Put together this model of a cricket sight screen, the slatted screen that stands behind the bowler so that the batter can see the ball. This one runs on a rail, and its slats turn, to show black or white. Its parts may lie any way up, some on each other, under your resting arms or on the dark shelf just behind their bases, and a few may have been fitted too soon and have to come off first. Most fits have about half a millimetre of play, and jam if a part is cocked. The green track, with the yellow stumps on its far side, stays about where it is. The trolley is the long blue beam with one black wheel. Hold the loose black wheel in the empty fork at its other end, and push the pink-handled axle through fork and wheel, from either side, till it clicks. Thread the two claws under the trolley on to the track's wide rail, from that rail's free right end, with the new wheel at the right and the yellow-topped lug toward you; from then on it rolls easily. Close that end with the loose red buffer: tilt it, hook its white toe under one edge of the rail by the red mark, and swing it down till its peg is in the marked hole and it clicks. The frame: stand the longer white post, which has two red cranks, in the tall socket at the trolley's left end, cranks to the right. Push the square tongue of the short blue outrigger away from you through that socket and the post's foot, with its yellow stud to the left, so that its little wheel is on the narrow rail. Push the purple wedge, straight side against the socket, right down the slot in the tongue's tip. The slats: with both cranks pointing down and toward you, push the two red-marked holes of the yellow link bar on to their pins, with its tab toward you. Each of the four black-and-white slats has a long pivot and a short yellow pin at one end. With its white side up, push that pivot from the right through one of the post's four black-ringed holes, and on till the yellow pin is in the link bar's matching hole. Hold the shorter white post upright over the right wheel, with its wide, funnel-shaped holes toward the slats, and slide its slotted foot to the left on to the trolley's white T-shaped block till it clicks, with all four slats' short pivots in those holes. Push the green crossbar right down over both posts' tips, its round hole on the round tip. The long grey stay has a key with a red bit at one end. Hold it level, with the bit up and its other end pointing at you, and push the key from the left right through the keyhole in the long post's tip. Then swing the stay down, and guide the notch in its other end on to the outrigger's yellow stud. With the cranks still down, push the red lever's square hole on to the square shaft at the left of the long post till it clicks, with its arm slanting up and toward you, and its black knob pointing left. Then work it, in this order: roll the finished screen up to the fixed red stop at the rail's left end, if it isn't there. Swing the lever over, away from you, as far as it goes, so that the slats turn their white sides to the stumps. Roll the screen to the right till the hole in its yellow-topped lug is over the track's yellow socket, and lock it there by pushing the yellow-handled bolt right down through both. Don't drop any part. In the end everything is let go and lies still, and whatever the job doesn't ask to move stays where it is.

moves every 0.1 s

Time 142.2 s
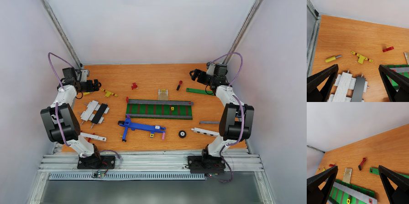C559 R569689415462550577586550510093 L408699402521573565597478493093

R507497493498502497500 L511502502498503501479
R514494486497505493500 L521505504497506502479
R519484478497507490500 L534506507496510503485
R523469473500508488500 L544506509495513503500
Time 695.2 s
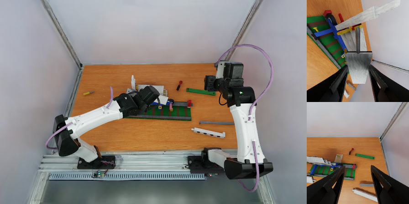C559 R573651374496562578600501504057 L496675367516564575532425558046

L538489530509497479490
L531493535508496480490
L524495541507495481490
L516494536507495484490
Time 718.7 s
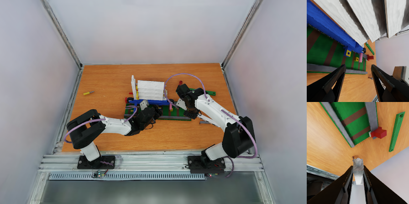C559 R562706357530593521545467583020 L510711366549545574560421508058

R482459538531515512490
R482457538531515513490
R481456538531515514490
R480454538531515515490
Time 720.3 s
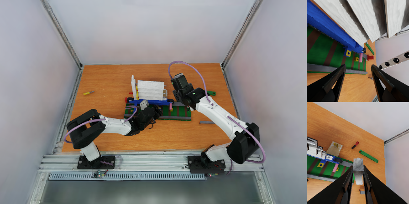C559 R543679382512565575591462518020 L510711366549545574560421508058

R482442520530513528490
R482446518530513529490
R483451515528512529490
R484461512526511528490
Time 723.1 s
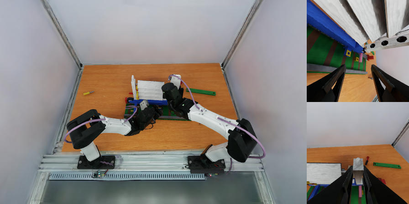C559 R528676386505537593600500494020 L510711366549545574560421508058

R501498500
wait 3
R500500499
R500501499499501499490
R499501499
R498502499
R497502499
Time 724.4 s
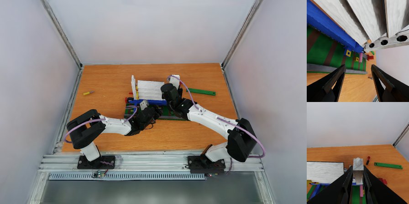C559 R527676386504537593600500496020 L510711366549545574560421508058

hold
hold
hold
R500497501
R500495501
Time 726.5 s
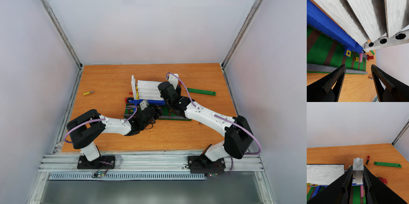C559 R526676387507539592600500493020 L510711366549545574560421508058

R503501501
R502501500
hold
R500501500
R498501499
R497501499
R496501499
R496501500
R494500500
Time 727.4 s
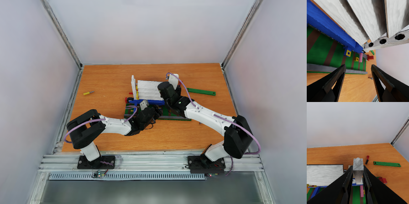C559 R526677388508539592600499491020 L510711366549545574560421508058

R493500500
R492500499
R491500498
R491500498
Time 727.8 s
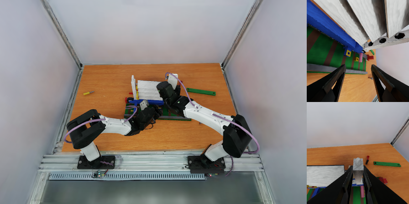C559 R525677388509539592600499490020 L510711366549545574560421508058

R492500498
R493500498
R494500498
R494500499
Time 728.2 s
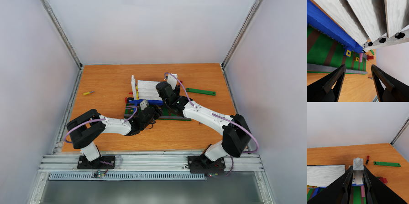C559 R525677388509539592600499490020 L510711366549545574560421508058

R494500499
R495500499
R497500500
hold
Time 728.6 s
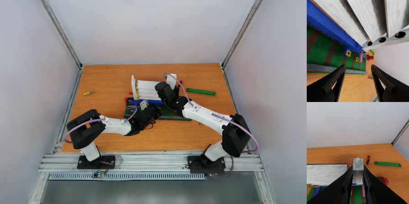C559 R524677387509539592600499491020 L510711366549545574560421508058

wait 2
R500500501500498501490
R500500502500498502490
R500500502500498503490
R500500501500498503490
R498500500500497503490
R496500500500497503490
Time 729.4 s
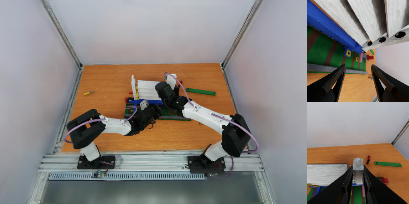C559 R524677388508539592600499491020 L510711366549545574560421508058

R495500500500497503490
R494500499500497504490
R495500500500498503490
R495500500500499503490
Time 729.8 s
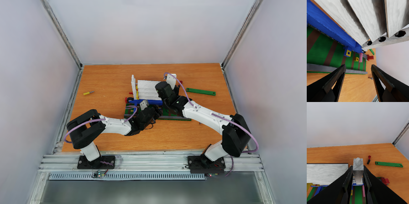C559 R523677388507539592600500492020 L510711366549545574560421508058

R495500500500499503490
R496500500501499503490
R496500500500499503490
R496500500500499503490
R496500500500499503490
R496500500500499503490
R496500500500499503490
R496500500
R496500500
R496500500
R497500500
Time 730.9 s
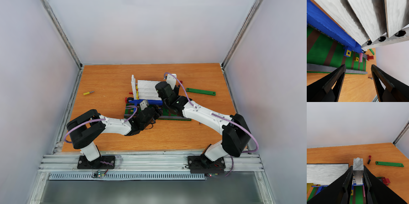C559 R523677388507539592600501492020 L510711366549545574560421508058

R497500500
R497500500
R497500500
R497500500
R497500500
R498500500
R498500500
R498500500
R498500500
R498500500
hold
R497500499501499502490
R496499499
R496500499502499502490
R496500498502499503490
R495500498502499503490
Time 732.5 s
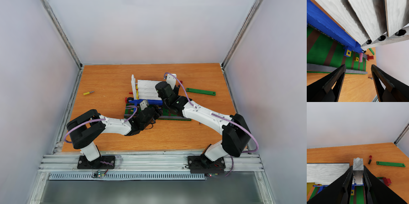C559 R522677388506539592600502493020 L510711366549545574560421508058

R495501497502499503490
R495501497502499503490
R494501497502499503490
R493501497502499504490
R492501497502499504490
R492501498502499504490
R492501498502499504490
R492501498502499504490
R492501498502499504490
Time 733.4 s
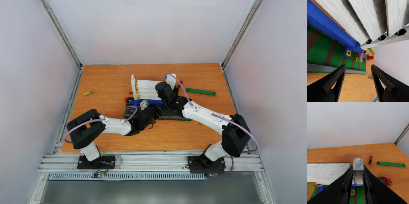C559 R522677388505539592600503493020 L510711366549545574560421508058

R493500498502499504490
R493500498501499504490
R494500499501499504490
R494501500500498504490
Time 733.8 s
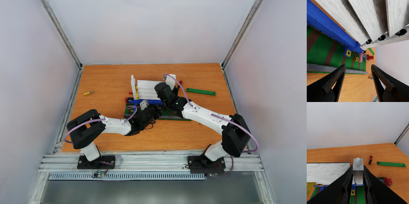C559 R522677387506538592600503493020 L510711366549545574560421508058

R494500500500499504490
R495500500500499504490
R495500500500499504490
R495500500500499504490
R495500500500499504490
R495500500500499503490
R495501500500499503490
R495500500500499503490
R495500500500499504490
R495500500500499503490
R494501500500499503490
R493500500500499504490
R492500500500499504490
R491500500500498504490
R490500500500498504490
R490500500500498504490
R489500500500498504490
R488500500500498504490
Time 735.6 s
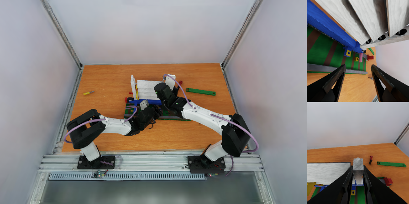C559 R521677387506537593600503493020 L510711366549545574560421508058

R489500501500498504490
R489500501500498504490
R489500501500498505490
R490500501500498505490
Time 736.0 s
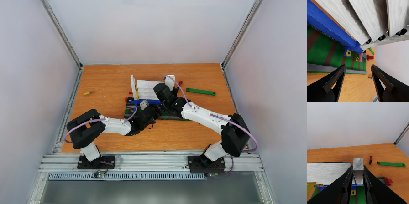C559 R521677387506537593600502492020 L510711366549545574560421508058

R490500501499498505490
R490500501499498505490
R490500501499497505490
R490500501499497505490
R490500501499497505490
R490500501499498505490
R490500501499498505490
R490500501499497505490
R490500501499497504490
R491500502499497505490
R491500502499497505490
R492500502500496505490
R491500502500496505490
R492501502499495505490
R492501502499495505490
R492501502500494505490
R492501502500494506490
R492501502499493506490
R492501502499493506490
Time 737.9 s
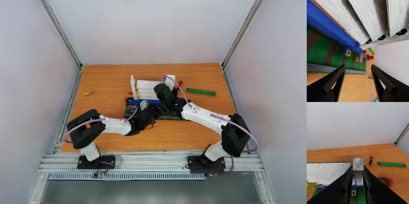C559 R521677387506536593600503493020 L510711366549545574560421508058

R491501502499492506490
R491501502499492506490
R491501502498492506490
R492501502498492506490
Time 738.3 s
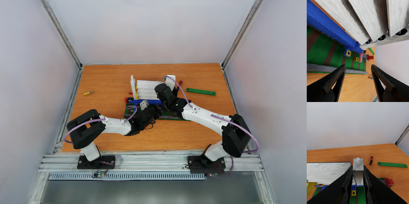C559 R521677387504536593600504494020 L510711366549545574560421508058

R492502502498493506490
R492501502498493506490
R491501502499493505490
R491501502499493505490
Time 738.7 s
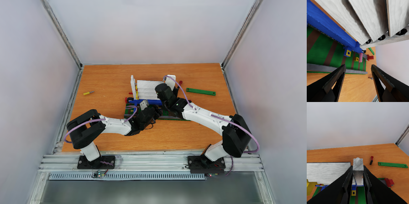C559 R521677387504536593600504494020 L510711366549545574560421508058

R491501501498493505490
R492501502498493505490
R492501502498493505490
R492501502498494505490
R491502501498494505490
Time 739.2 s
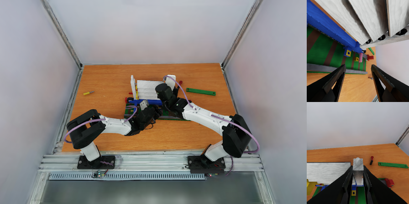C559 R521677387503536593600504495020 L510711366549545574560421508058

R491501501498494505490
R492501501498494505490
R492502501498494505490
R492501501498494505490
R492501501499494505490
R493501500499495504490
R494501500499496503490
R495501500499497502490
R496501500499497502490
R498500501499498501490
R499500501
R500500500500500500490
hold
R501500500
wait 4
R502500500500501499514 L500500500500500500486
R502500500500501498510 L500500500500500500486
R504500500500501497508 L500500500500500500490
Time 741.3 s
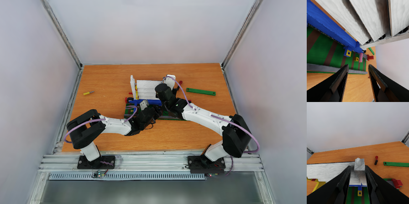C559 R518676387498535594599513497031 L510711366549545574560421508045

R514503501499504489500
R516502491498504487500 L500499504503499504500
R517501482497505486500 L500499508507499508500
R516499473496503484500 L502499512511498514500
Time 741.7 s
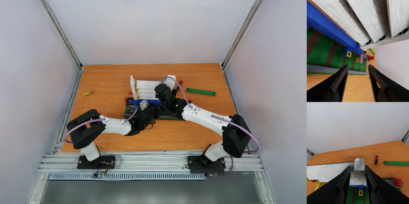C559 R518676387499535594599515495031 L509711366548545575562422507045

R514497465495500482500 L506499515514498517500
R528496465493497478500 L509498516516498520500
R543498467492495475500 L509498517517497521500
R553503479493499473500 L506497514514497516500
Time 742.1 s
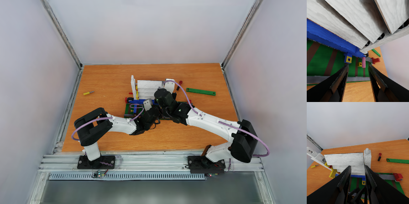C559 R515672376489537592598517505030 L512712370539543581576434499045

R565510493490501465500 L506496513514497517500
R565515503488500459500 L506495513514497518500
R563520510484497454500 L509495514516496520500
R561515511483494454500 L510496514516496522500
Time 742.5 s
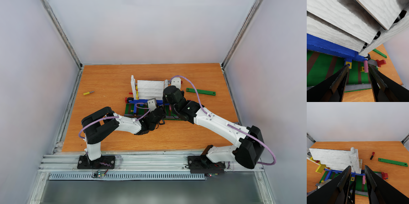C559 R524674377490544589600505508030 L513713373532540586584446494045

R554508513483491456500 L507498513515495523500
R550509514482489457500 L506498512515495524500
R547517514480487457500 L505498511515494524500
R547523513478485458500 L505499509514494525500
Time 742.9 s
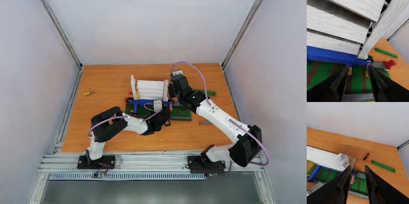C559 R531673384491555583597488519030 L516714376522535591594467490045

R548523512477483460500 L505500507513494525500
R548522511477482463500 L506500506512494524500
R548523510477480465500 L505500504511494521500
R548525508476478468500 L505501503510494519500
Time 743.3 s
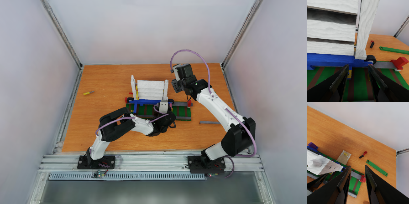C559 R538677393488569571588475539030 L519716377510528595599492492045

R548527507476476471500 L503501502507495515500
R549527506476474473500 L503500502506496511500
R548529503477473477500 L502498502504497507500
R548530501477471480500 L501498502503497504500
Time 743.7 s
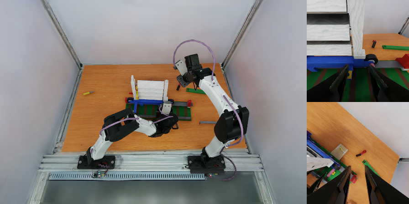C559 R545682402482580558576474559030 L520717377506525597600502494045

R548532499478470484500 L501499501502498503500
R548533498478469487500 L501499501502498502500
R548534495480469491500
R546535492481468495500
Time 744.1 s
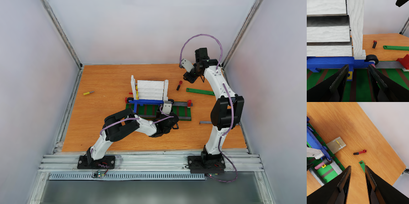C559 R554689411471585543561482577030 L520716377504524597600504495045

R546535489483468499500
R545535487485469502500
R543535485487470506500
R541535482489471510500
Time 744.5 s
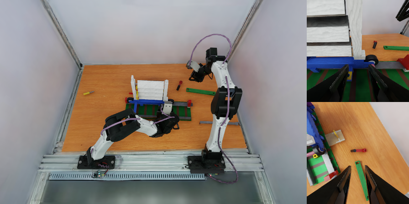C559 R564699418454584530544492589030 L520716377503523597600505496045

R540534480492473513500
R539534478494475516500
R537533476497478517500
R532529476498481516500
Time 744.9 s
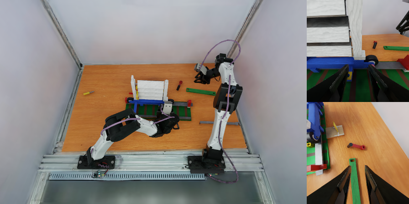C559 R574711422436573523530497595030 L520716377503523597600505496045

R524521473498484513500
R519515473498487511500
R517511473497490509500
R516509473497491507500
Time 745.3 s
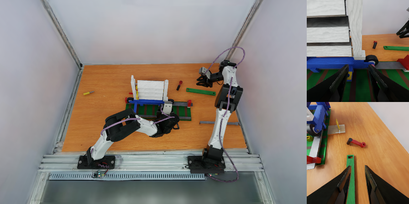C559 R578718423425563521524495597030 L520716377503523597600505496045

R516510473495492505500
R517508472494494504500
R516507472493495502500
R514506471493495502500
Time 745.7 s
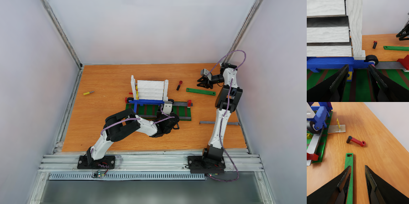C559 R580721424422558521522494597030 L520716377503523597600505496045

R513506472493495501500
R514509473492495501500
R515510473492496501500
R515506473492496500500
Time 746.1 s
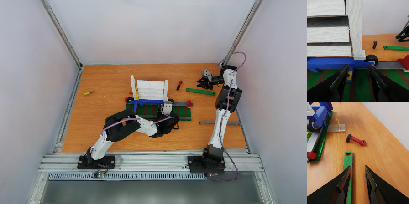C559 R580723424420556521521494597030 L520716377503523597600505496045

R513502471492496500500
R511500471492496499500
R510501471491496499500
R510501471491496499500
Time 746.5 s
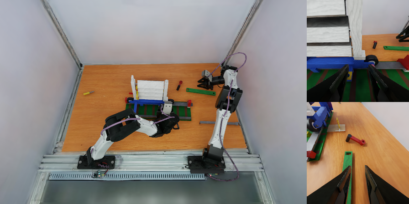C559 R581723424419555522522493597030 L520716377503523597600505496045

R510501471491496499500
R509502472491496499500
R505501474491496499500
R499501477491495499500
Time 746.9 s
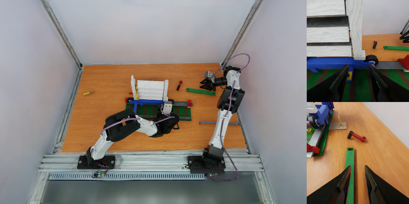C559 R585724421420556521521494598030 L520716377503523597600505496045

R494500481491496500500
R494499485492497501500
R494498489493498502500
R495498493495499502500
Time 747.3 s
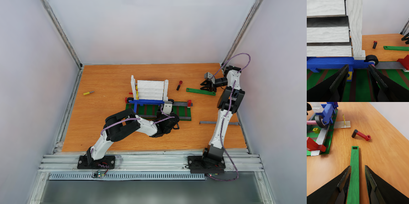C559 R585724418420558516518498598030 L520716377503523597600505496045

R496499495496500502500
R497500497497500501500
R497500499
R498500500
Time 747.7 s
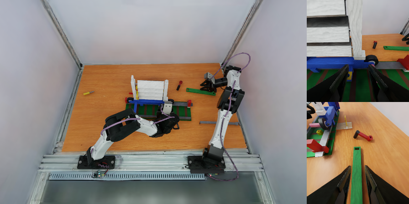C559 R584723416419558514518501598030 L520716377503523597600505496045

hold
hold
hold
hold
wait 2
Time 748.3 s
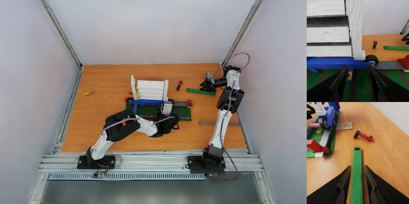C559 R584724416419558514517501598030 L520716377503523597600505496045

hold
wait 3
L500500505
L500501511500499500500
L500500511
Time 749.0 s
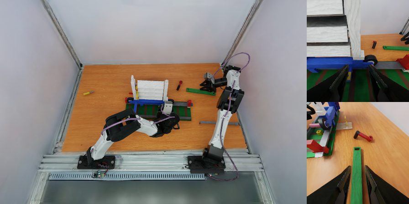C559 R584724417419558514518501598030 L521716378504523597600504495045

L500501512
L498501513
L497500513
L497500513
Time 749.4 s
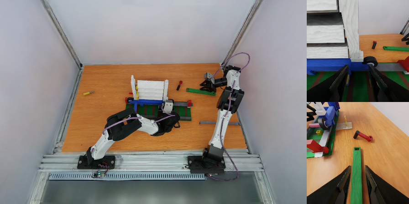C559 R584724417420558514518501598030 L522717380504523597600504495045

L497499512
L498499511
L497500512
L497500513501498500500
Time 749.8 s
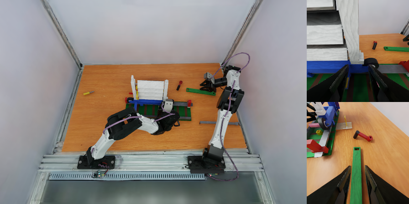C559 R584724417420558514518501598030 L522718382504524597600504495045

L496500511
L497499509
L496498506
L497497505
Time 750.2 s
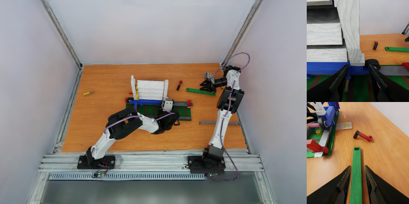C559 R584724417420558514518501598030 L522718383503523597600504496045

L497497505
L497497505
L497498505
L498498504
L499499502
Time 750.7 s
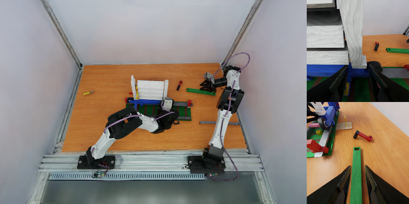C559 R584724417420558514518501598030 L521718384502523597600504497045

hold
hold
hold
L500501499500500500476
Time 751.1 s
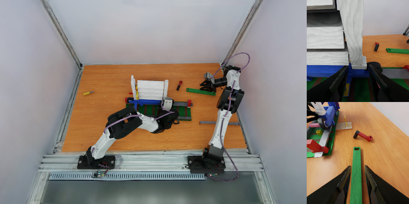C559 R584724417420558514518501598030 L521717385502523597600504497041

L500501499500500500476
L500500499500500500484
L500500500500500500490
L500501499500500499490
L500501499500500499490
L500501500
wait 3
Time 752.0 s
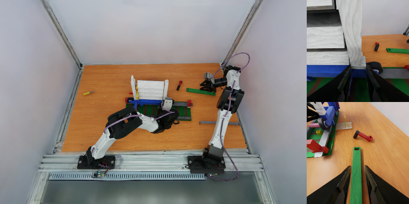C559 R584724417420558514518501598030 L521717385502523597600505497031

R500500500500500500519 L500500500500500500514
R500500500500500500519 L500500500500500500514
R500500500500500500513 L500500499500500500512
hold
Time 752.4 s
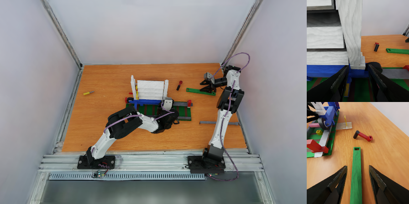C559 R584724417420558514518501598048 L521717385502522597600504497043

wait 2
R497506500
R495512500
R493517499499500501500 L499500494
R492516497498500501500 L499499487
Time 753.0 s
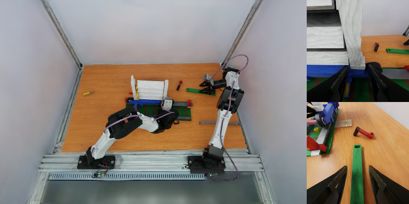C559 R584728416419558513518502598048 L521717385502522597600504497043

R493511499 L498498483
R493509500 L497497480
R494504500 L495496482
R495502500 L494492485
